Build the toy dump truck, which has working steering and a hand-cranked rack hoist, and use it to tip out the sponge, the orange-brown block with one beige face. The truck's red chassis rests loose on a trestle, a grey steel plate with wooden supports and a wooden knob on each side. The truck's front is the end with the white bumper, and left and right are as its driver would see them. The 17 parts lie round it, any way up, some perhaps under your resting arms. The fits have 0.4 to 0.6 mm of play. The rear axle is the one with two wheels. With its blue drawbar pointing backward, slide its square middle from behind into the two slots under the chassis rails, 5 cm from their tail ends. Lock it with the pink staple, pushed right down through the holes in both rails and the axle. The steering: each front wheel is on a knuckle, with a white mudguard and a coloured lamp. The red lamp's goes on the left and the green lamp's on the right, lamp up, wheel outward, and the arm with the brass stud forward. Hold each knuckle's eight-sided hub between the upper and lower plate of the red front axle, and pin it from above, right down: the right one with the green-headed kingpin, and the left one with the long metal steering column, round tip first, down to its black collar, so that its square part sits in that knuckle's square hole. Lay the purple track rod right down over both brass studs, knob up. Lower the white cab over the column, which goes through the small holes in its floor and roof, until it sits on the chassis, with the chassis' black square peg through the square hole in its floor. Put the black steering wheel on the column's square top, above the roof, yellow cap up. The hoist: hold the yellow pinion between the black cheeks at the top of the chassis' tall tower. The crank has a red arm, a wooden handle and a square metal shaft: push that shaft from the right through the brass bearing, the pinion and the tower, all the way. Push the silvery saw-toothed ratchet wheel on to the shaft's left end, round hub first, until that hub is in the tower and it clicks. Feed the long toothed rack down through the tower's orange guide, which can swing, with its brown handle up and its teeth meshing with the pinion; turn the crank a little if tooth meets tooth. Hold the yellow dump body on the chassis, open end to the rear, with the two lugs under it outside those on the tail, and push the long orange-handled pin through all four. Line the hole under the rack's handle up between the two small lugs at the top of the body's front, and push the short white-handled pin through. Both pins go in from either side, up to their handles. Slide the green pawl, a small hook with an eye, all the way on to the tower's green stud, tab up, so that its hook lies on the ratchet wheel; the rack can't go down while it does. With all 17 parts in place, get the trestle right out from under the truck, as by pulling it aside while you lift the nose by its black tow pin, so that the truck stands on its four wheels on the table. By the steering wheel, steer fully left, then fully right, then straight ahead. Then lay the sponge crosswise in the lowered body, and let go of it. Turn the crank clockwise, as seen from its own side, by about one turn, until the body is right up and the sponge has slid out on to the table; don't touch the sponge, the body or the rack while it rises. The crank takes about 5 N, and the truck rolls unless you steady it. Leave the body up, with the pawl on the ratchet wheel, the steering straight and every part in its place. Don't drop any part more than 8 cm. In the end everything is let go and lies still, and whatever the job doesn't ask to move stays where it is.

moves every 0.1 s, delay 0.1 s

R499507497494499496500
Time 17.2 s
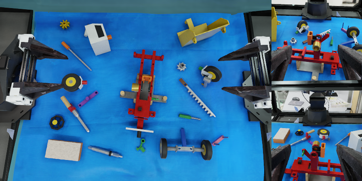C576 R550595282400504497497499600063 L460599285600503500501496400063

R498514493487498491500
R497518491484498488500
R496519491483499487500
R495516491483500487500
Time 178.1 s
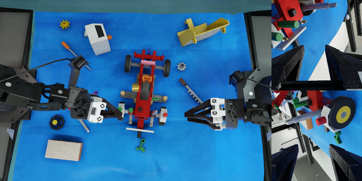C576 R539632266409542503541590487043 L489627265586550492546416473029

R503498499513493500500 L491504512494496508500
R501499499505497500500 L496503509498498504500
L500503508
L502501508
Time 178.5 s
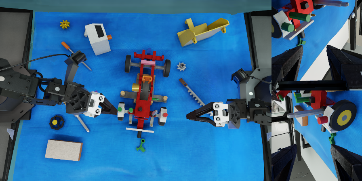C576 R540631266409541502541591501046 L485628267582556489554418481032

L502501509
L502501508
L501501506
L501500504
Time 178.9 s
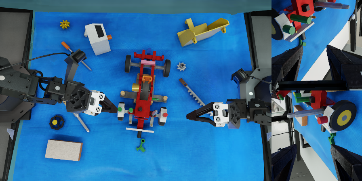C576 R540631266409541502541591502046 L486628268582557490554418482032

L501500502
hold
hold
hold
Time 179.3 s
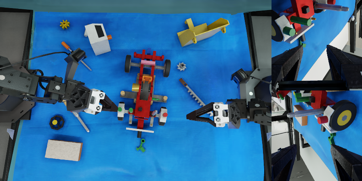C576 R540631266409541502541591503046 L486628268582556491554418482032

hold
R501499500507497500500 L496504502496497506500
R502498499514493500500 L491508504491495511500
R503496499517491500500 L489508505489493514500
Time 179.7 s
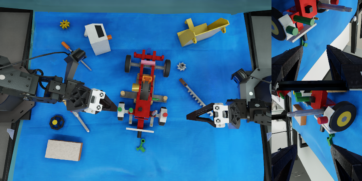C576 R540631265409541502541591510046 L485630269580560491558420486032

R504496499517491501500 L489505505487493514500
R505497499517491501500 L489504504488492515500
R505497499517491501500 L488504504489491516500
R506496498518491501500 L488505503491491516500
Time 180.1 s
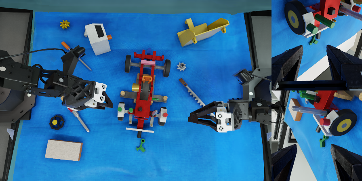C576 R540629265408540500538586534046 L481634271568573488573432504032

R506497498518491501500 L488504504493491516500
R505496498517491501500 L488505504495490517500
R505496499517491501500 L488507504496490518500
R505497500517491501505 L488508504498490518506
